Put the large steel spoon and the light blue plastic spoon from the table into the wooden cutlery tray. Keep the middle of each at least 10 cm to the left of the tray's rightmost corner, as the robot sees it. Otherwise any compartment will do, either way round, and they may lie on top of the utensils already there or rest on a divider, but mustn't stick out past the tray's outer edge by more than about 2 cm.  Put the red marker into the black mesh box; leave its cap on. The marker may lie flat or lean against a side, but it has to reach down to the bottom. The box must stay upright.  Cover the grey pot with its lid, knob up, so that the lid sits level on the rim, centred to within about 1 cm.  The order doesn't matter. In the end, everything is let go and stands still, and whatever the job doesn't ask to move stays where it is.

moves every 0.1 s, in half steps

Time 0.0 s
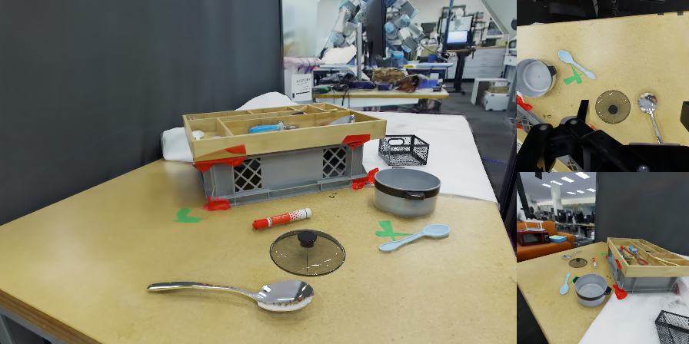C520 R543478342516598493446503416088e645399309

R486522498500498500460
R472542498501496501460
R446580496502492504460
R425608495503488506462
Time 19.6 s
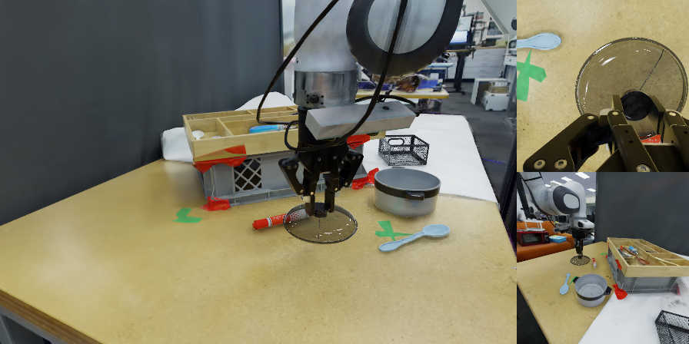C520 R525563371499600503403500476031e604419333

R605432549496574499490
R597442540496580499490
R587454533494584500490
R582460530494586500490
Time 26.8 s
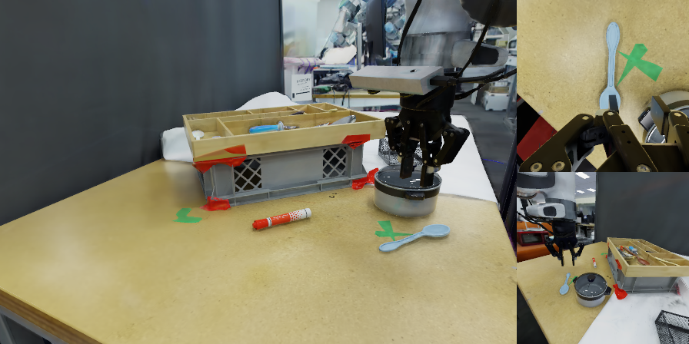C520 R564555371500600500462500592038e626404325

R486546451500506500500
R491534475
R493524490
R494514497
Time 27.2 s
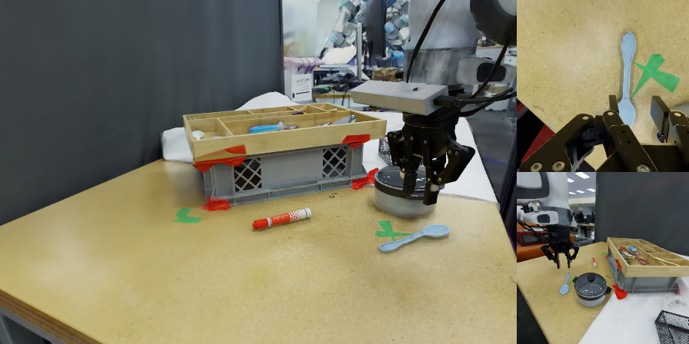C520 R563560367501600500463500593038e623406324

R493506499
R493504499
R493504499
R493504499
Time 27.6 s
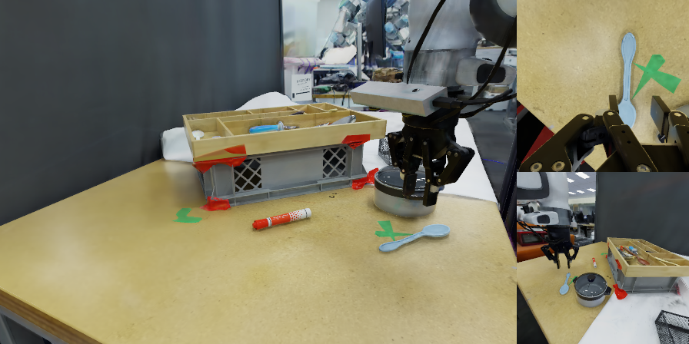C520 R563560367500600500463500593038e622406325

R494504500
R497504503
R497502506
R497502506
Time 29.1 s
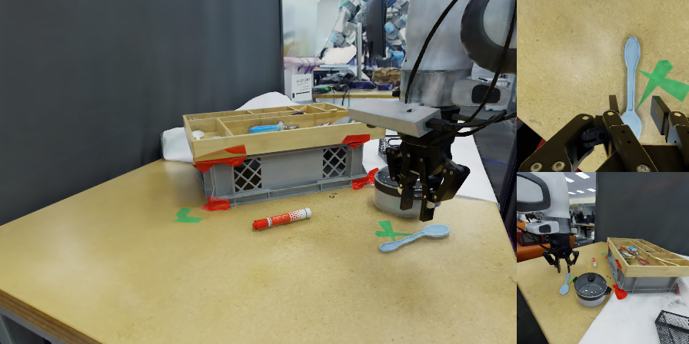C520 R562568366500600500466500594038e616410327

R499596507501494499500
R497568509501494499500
R495540509
R495514509
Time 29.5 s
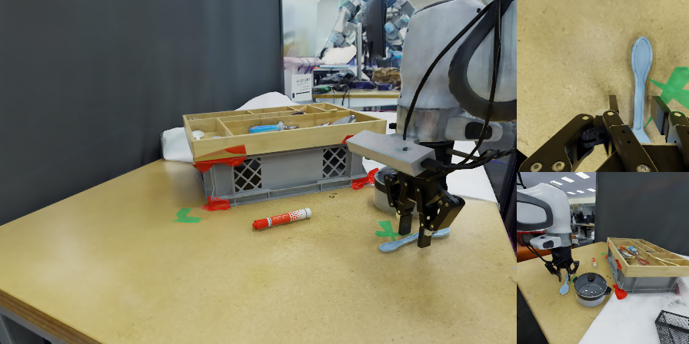C520 R563578366502600500465501594038e607416332

R495500509
R496494507
R499494504
R500500503
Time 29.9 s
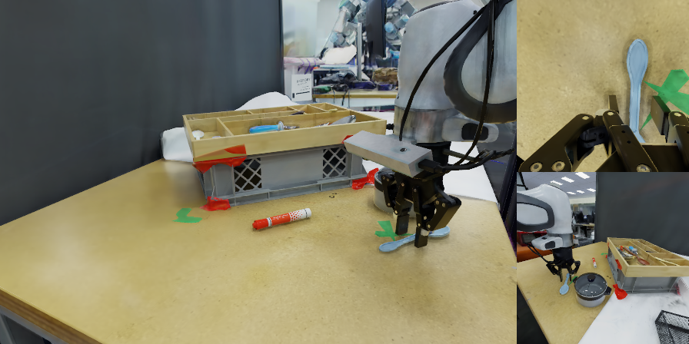C520 R562578367501600500464500593038e607416332

R501504501
R501508499500498500462
R501512499500498500462
R503512500500500500464
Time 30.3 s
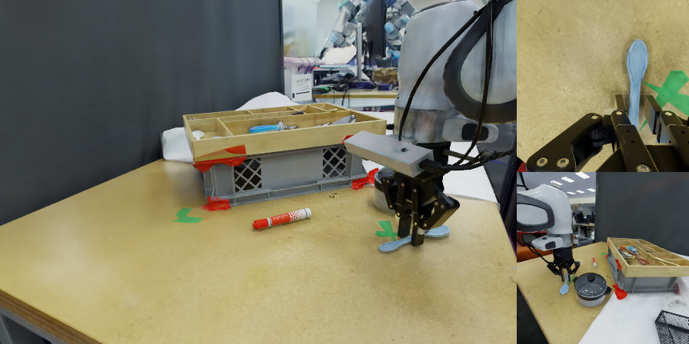C520 R562579367501600500463500593020e607417332

R503510500500500500475
R501508501500500500485
R501506501500500500491
R501506501500500500491
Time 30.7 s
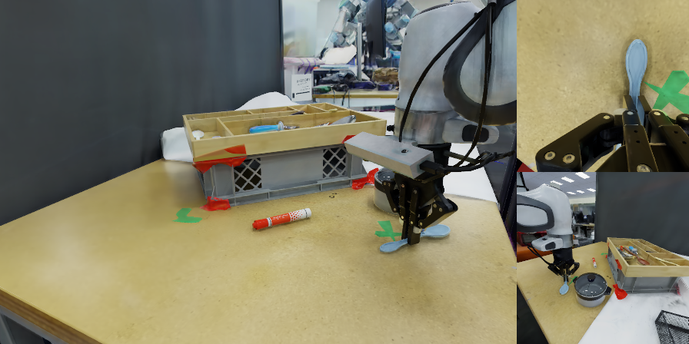C520 R562579367501600500463500593009e607417332

R501506501500500500491
R501506501
R501506501
R503506500
R501480499
R501456499
R501410499
R501366499
R504324496499502499491
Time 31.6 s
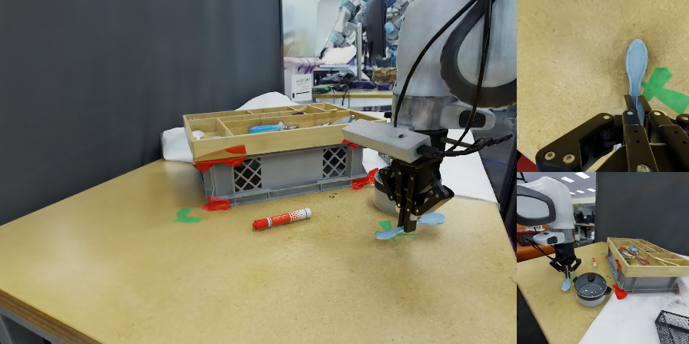C520 R560572370500600501463499593009e612413330

R508300491499506499491
R513296504499508499491
R516302518499510499491
R510330553497510497491
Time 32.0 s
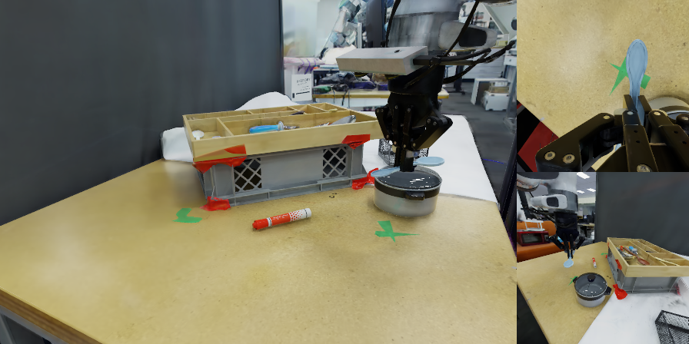C520 R558545374499600501464499593009e629403323

R501354583498510496491
R491394618500510494491
R483426641498506493491
R476454654498506493491
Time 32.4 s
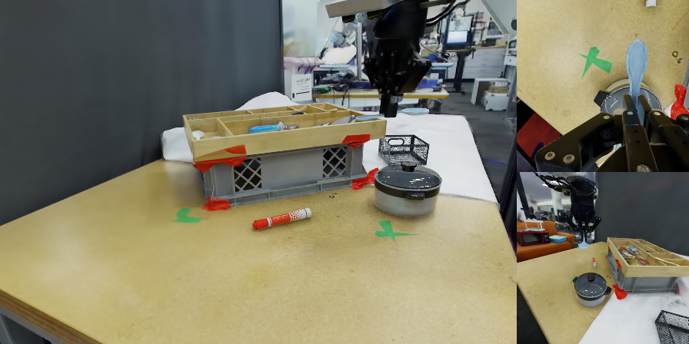C520 R555528391497600502468498595009e634402324

R469476661497506492491
R462488662497506492491
R457494663497504492491
R454496665497504492491
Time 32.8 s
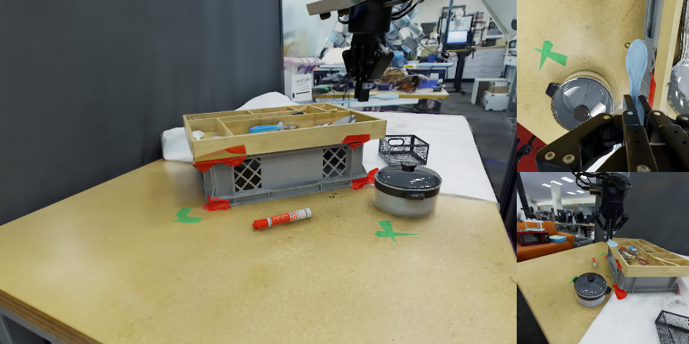C520 R550526415497600502470497595009e623408333

R453496667496504493491
R454512663496504493491
R455528658496504493491
R461558631496502493491
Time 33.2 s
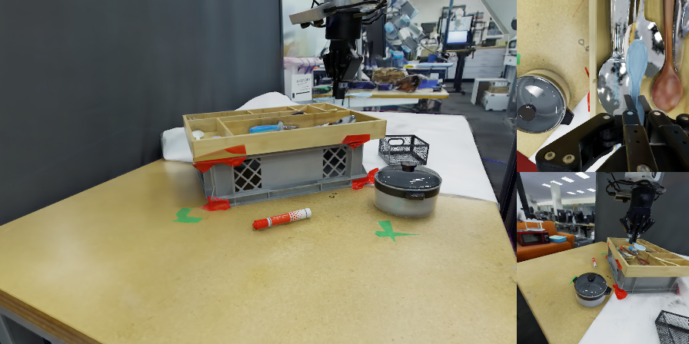C520 R545529439498600502472497596009e611420345

R465580604496502493491
R472582564496500493491
R478572537497500494491
R484540517
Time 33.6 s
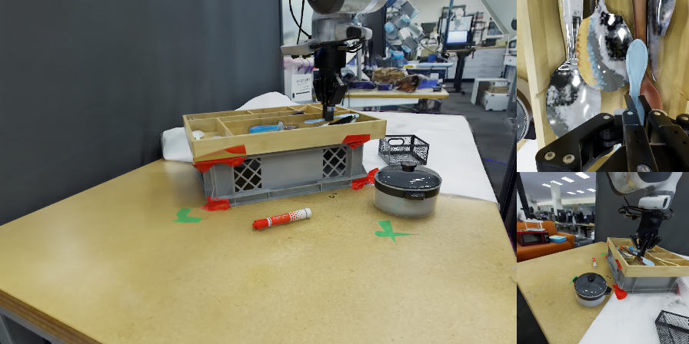C520 R542544449500600501472499596009e604433355

R487510507
R490490505
R493488502
R496488502499502499519
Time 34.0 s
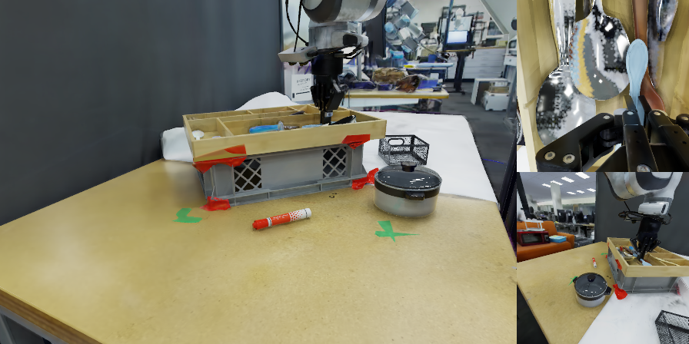C520 R541546450500600501472499596009e602436356

R496488502499502499519
R497488500499502499519
R497486500499502499510
R499486499
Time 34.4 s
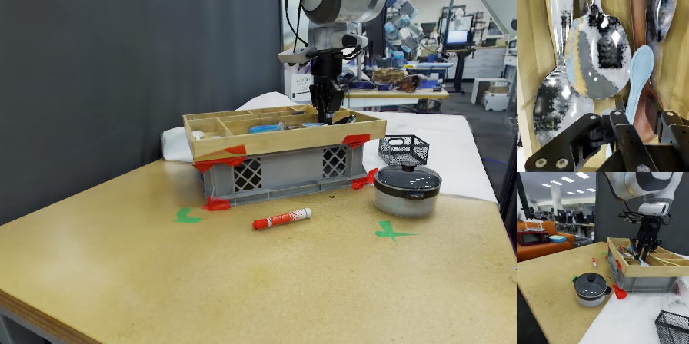C520 R541546450500600501472499596028e602437356

R499486499
R501488496
R501492496
R503494497
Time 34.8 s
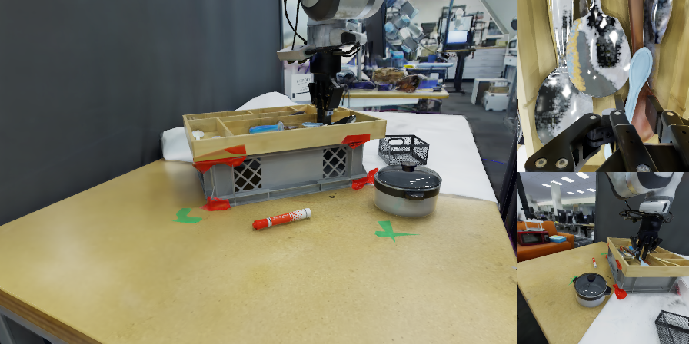C520 R540545450501600500472500596028e602437356

R503496497
R503498497
hold
hold
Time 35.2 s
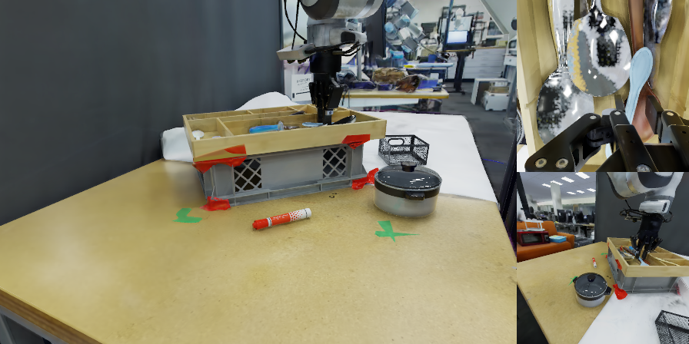C520 R541545450501600500473500596028e602437356

hold
hold
hold
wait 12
R497476489
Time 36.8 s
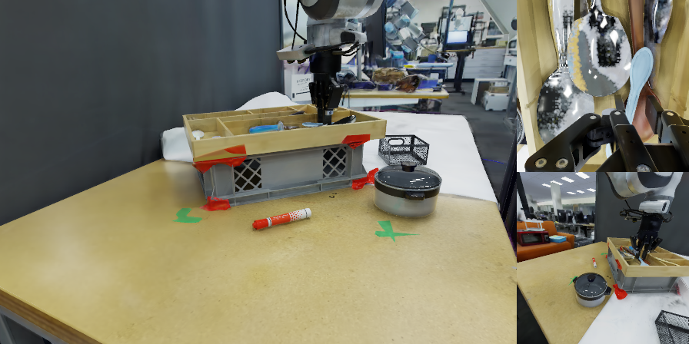C520 R541545450501600500473500596028e602436356

R492452479
R480416454500498500500
R471390432499496501500
R456390398499494501500
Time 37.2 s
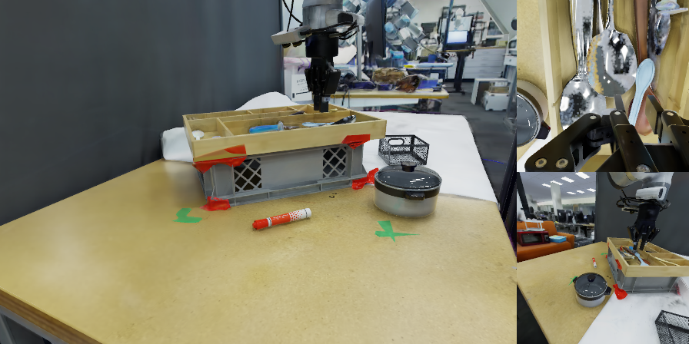C520 R536534444501600500472500596028e603431351

R447400373
R440440353500494500518
R439474343500494500518
R437514342500494500516
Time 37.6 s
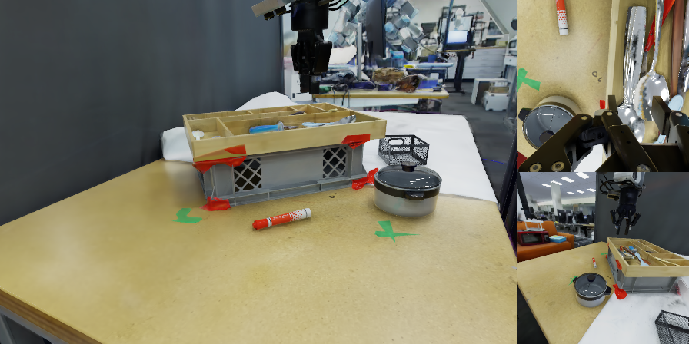C520 R526523422501600499469501595043e605422340

R436538349501494501506
R435564362503494503500
R434580372503494503500
R442606393504494504500
